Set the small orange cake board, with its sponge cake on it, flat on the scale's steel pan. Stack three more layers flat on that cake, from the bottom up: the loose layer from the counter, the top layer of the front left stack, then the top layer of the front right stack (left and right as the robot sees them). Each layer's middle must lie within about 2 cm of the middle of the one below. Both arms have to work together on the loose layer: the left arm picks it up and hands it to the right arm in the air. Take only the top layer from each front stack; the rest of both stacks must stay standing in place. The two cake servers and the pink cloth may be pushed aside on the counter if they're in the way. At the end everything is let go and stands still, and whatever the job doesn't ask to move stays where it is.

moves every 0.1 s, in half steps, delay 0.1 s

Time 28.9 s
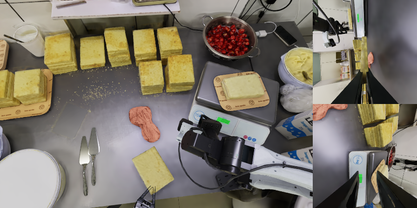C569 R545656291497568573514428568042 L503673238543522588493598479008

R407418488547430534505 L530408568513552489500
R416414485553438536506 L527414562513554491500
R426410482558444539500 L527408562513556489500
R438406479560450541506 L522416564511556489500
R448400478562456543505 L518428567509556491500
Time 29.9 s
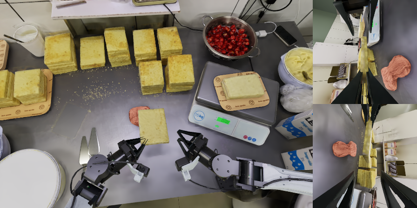C569 R526658277428529563489406531058 L496655278577518561497597475008

R499422508525502530500 L493440531522518496500
R501418512518506529500 L501458510520510498500
R505426514514510527500 L504466506518506500500
R507434515512510523500 L503470506518504500500
R509436515510512521500 L501470508518502500500
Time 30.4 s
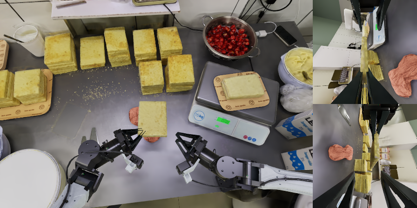C569 R524656276423521560491403522058 L495650282583514554499597476008

R509436517510512521500 L501470510520500500500
R509438517510512521500 L501470512520498500500
R509442515508512519500 L499470510518498500500
R507454515505510516500 L499472508516498501500
R507468513503510510500 L499478506512498499500
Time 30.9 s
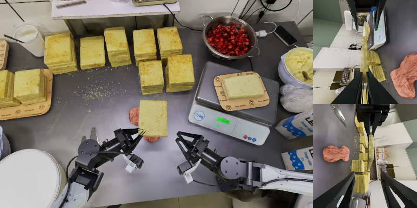C569 R524652276422514561497402519058 L495649283584513553498598480008

R503478510503506506500 L498486504508498499500
R501482506500504504500 L498492502
R500486504 L498496502
R500494502
hold
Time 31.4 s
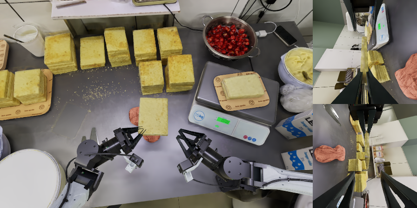C569 R525648277424511564501402518058 L495647283584510553498599485008

R500506498
R500506498
R500506500
R500506500
R500506498
R500506498
R500506498
R500506498
R498506498
R498504498
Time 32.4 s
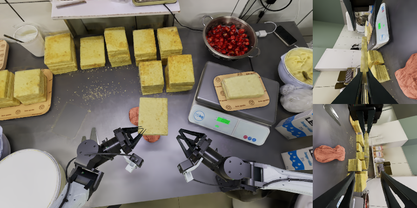C569 R525648277424511564502402518058 L495647284584510554498599485008

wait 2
R485500507502500500500
R471496516
R456484526506498501500
R447472533508496505500
R444468531509494507500
R444468527511492509500
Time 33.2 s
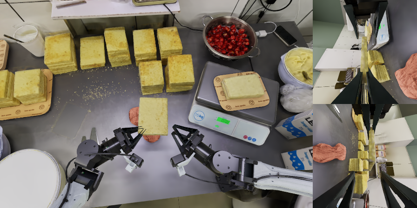C569 R520650282426515566497402519058 L495647284584510554498599485008

R448480524509492507500
R452490526508494505500
R465494519506494503500
R477494510506494503500
R486488501506494505500
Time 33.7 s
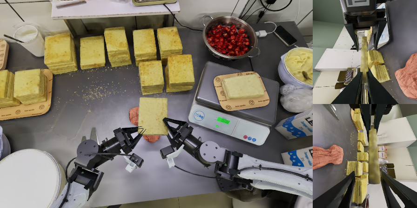C569 R512651288426515565497402519058 L495647284584510554498599485008

R488488499506494503500
R490490499506496503500
R490490499506496501500
R490490501506496501460
R490492501506496501460
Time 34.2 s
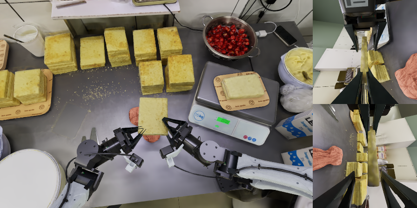C569 R511651288425514565497402519049 L495647284584510554498599485008

R492492501506496501461
R496496498504498502480
R498500496502498500493
R498504496500498498495
R498506498500498498495
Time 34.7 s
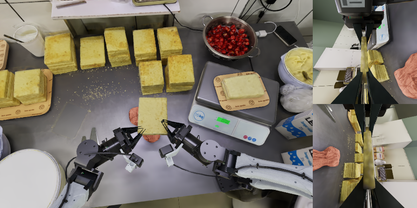C569 R511649289425511565499401516006 L495647284583510554499599483008

R500506498500498498495
R500506496
R500506496
R500506496
R500506498
R500506498
R500506498
R500506498
R500506498
R500506498
R500506498
R500506498
R500506498
R500506498
R500506498500500498505 L500500500502500500514
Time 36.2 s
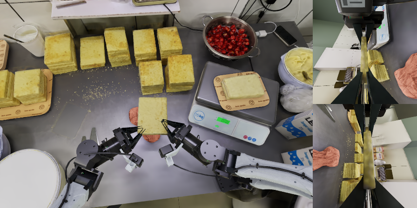C569 R510649289425510565500401516006 L495646284583510555499599484008

R500506498 L500500500502500500510
R500506500 L500500500498500498505
hold
hold
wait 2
L500502500496500498515
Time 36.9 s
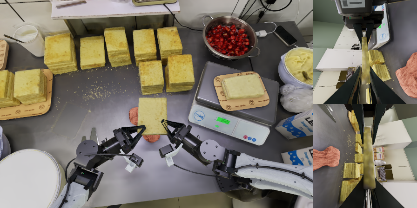C569 R510649289424511564499401516006 L495646284583510555498599486018

L500502500498500498516
L500502500498500500509
R504494502
R504494502 L500504500
R504494502 L500504500
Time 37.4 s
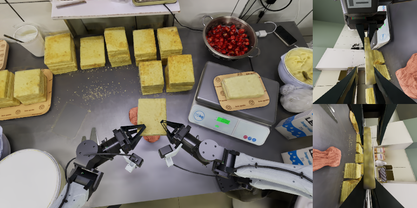C569 R510650289424512564497401516006 L495646284583509555499599485033

R504494502 L500504500498500500517
R504494502 L500504500498500500517
R504492504 L500504500498500500509
R504490504 L500504500
R504488504 L500504500
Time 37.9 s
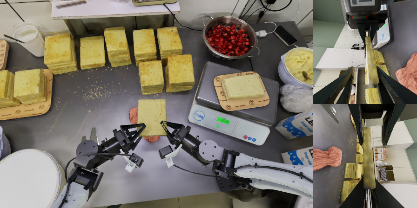C569 R510651288424513563497401516006 L495646284583509555499599485050

R502490504
R502490502 L489504483498502500500
R502490502 L479504464
R502490502 L458504451498504500507
R502492502 L439504443496502500507
R502494502 L422506452496496502507
R500496502 L414514459492488503500
R521496514498512498500 L412518475492480503500
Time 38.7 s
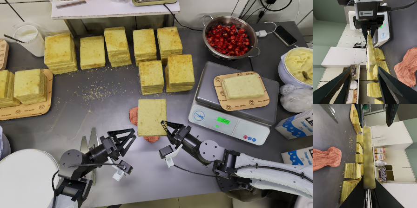C569 R510651288424512564497401516006 L484643278582507557501599488058

R540496527498522496500 L413516487492474503500
R566494545496536494500 L435520495492480503500
R581502557491544493500 L456526498490486503500
R599510574489554491500 L478532496490494503500
R609510581487560491500 L487532493488496503500
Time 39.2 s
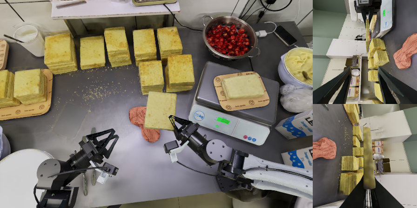C569 R519646293434511575501401515006 L471640278574505567502599489059

R615506579489564491500 L493530491490498503500
R615500577489564493500 L495530490490498503500
R616492570492564495500 L495528490492498503500
R618484568494564497500 L495528490492498503500
R623480560496564496500 L495522490494498503500
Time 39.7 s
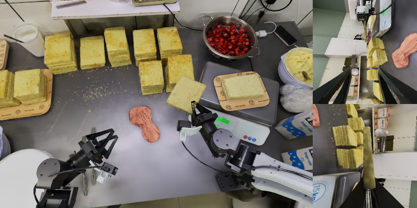C569 R538647307465516592502402518006 L470641278573507568502599488059

R625482556496562496500 L496512494
R626486547496562496500 L496504498
R628488541496562496500
R627494535494562495500
R627498531493560493500
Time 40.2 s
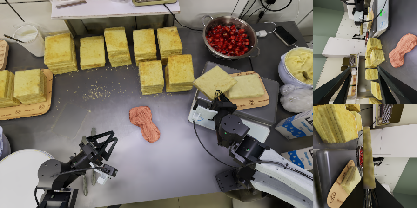C569 R565645318508518598506402518006 L470644277573509568501599485059

R623506530491558491500
R619516530489558487500
R601518530489548489500
R584512525491540493500
R556498519498526498500
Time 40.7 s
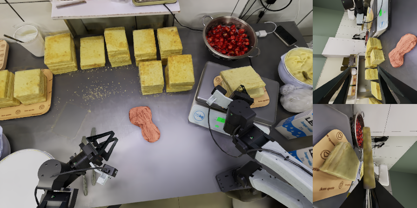C569 R588647324543520588506402519006 L470644277573509568501599485059

R535488515502518502500
R517488513502510504500
R509488511502508502500
R505490510502506502500
R503492510502506502500
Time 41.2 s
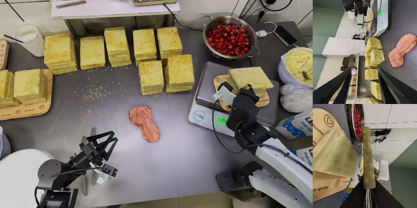C569 R594647325550520584507402519006 L470644277573509568501599485059

R503492510500506502500
R503492510500506502500
R503494508
R504500502
R504506500
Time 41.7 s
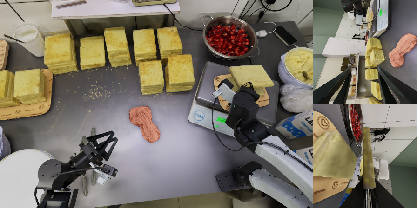C569 R593645326551519584508402518006 L470644277573509568501599485059

R502506500
R502504500
hold
hold
hold
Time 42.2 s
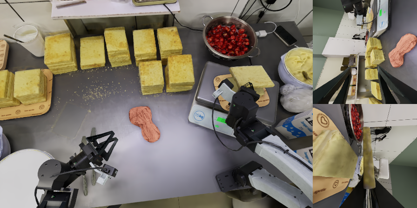C569 R594646326552520583508402519006 L470644277573509568501599485059

hold
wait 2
R498516496496498502490
R497534490490496505494
R497548486487494507495
R495560484483492509495
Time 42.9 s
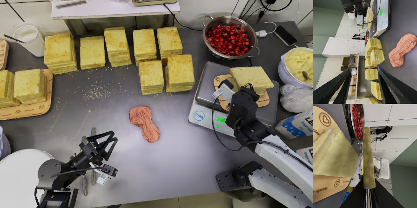C569 R594647326553521582509402520006 L470644277573509568501599485059

R491550489483492509509
R491540491485492509500
R493536493481494510514
R494534495479494512505
R494532497477494514510
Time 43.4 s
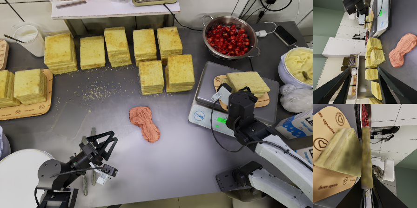C569 R594652324551530581513405527011 L470644277573509568501599485059

R492538495473494516506
R494538495473496514515
R497536494473498512511
R500528496481500510511
R500520496487500507506
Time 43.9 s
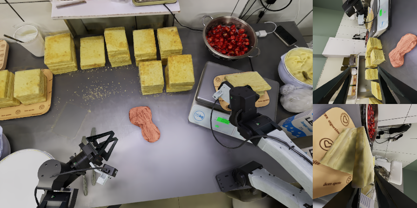C569 R595654325549543576521410537032 L470644277573509568501599485059

R496518496490498505500
R494516497492496505500
R494516499492496503500
R494516499492496503500
R494514499494496503500
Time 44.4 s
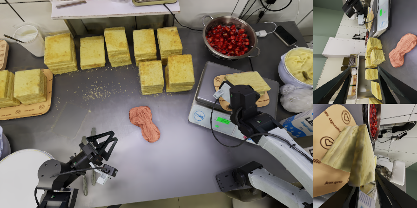C569 R595654324549546574523411539036 L470644277573509568501599485059

R494514499494496503500
R496512498496496502500
R498510498
R498508498
R500506498
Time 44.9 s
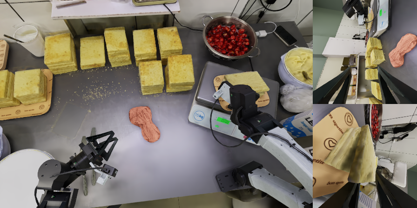C569 R595655325547548574524412541036 L470644277573509568501599485059

R500506498
R500506498
R502504496
R502504496
R502504498
R502504498
R502504498
R502504498
hold
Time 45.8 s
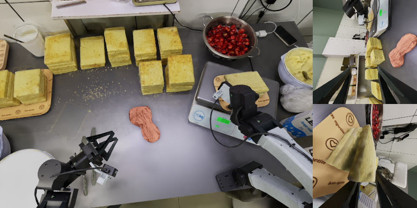C569 R594656324547548574524412542036 L470644277573509568501599485059

hold
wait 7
R501490486502504498500
R499482470506506496500
R496482456506508496500
R493482446506508497500
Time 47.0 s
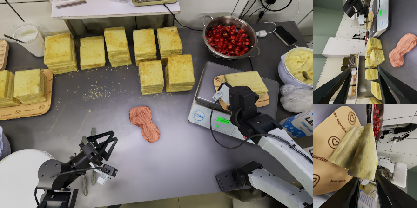C569 R594656323547548574523412542036 L470644277573509568501599485059

R493488444502510498500
R495496442500510496500
R491480447498508496500
R490458453500508498500
R470450482498502498500
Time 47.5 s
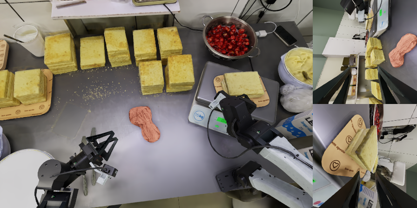C569 R590655315546547575522412542036 L470644277573509568501599485059

R453454508494496501500
R422472547488484501495
R398486573484474501495
R375490591484468503493
R362488600484462505500
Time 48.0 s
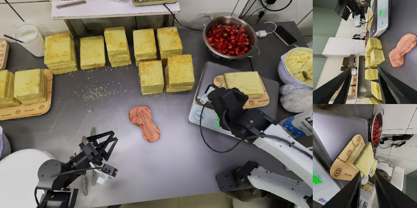C569 R577649320541552575520415549031 L470644277573509568501599485059

R354490605487460507494
R352492605489460507495
R352500603488458505493
R352506601488458505495
R350516597490456505494
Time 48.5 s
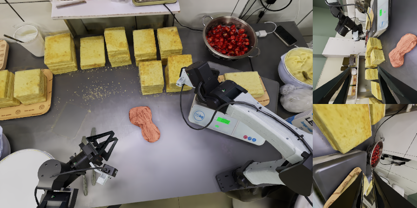C569 R552649341523560576510421560021 L470644277573509568501599485059

R350522595492456505500
R349532591492454505493
R347538589494454504495
R349548585494452504494
R348554581496450504500
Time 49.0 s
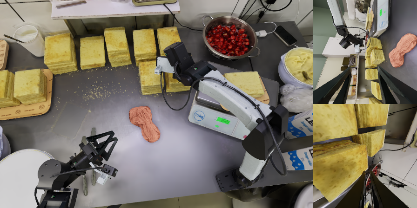C569 R527655361504565576497424565011 L470644277573509568501599485059

R355562570498450504500
R363564564498452504500
R386558548498460502500
R405552536498466502500
R435536516498476500493
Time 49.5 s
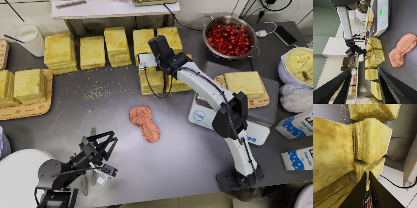C569 R506666376486565574484424563007 L470644277573509568501599485059

R454522504498484500493
R469518495496488498500
R475516492496490498500
R477522490494492499500
R479528490494492499500
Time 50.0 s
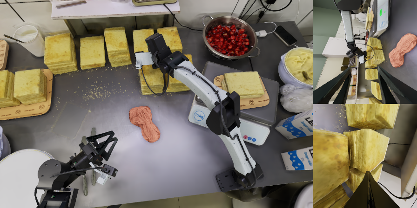C569 R502666379481564575481423561000 L470644277573509568501599485059

R479526490494492499500
R477526490494492499500
R481524492496494498500
R485518493
R494508497
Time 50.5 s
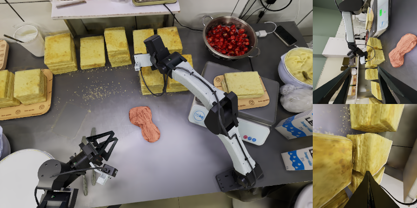C569 R499669378479565573479424562000 L470644277573509568501599485059

hold
R504498502
R502498502
R502498502
R502498502
R502498502
R502498502
hold
R502498502
hold
R500500504502500502500
R496502504504500504500
R498522504
R498542502
